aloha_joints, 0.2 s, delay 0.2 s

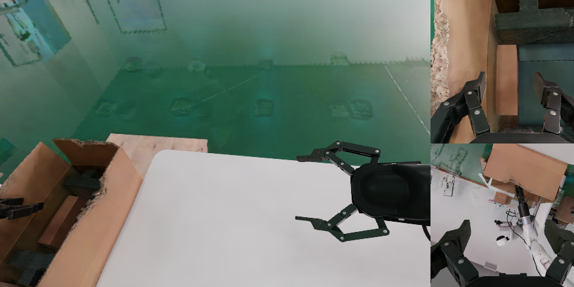R joints 101 -45 -80 50 -29 -79 154, 434 -10 354, 7 92 -38, -94 -7 -34, 94. L joints -76 7 90 -36 27 42 -15, 358 716 136, 54 14 -83, 6 -99 -13, 64. Camera 229 39 700, 61 24 -76, 25 -96 -11
[-1.332, 0.115, 1.563, -0.628, 0.466, 0.732, -0.266, 0.67, 1.768, -0.792, -1.401, 0.870, -0.514, -1.372, 2.685, 0.99]

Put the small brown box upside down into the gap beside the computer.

[-1.497, 0.099, 1.584, -0.729, 0.751, 0.724, -0.513, 0.68, 1.768, -0.792, -1.401, 0.870, -0.514, -1.372, 2.685, 1.00]
